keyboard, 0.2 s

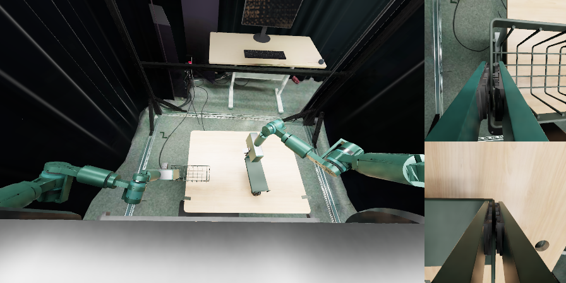R 249 861 372, -8 100 -1, -9 0 100, 4. L -220 803 238, 9 94 33, 100 -9 -2, 6. Base. Camera 987, 2 88 48, 100 -2 0

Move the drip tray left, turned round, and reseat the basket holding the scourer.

R> a6 r1 w1 e8 x4 L> x6
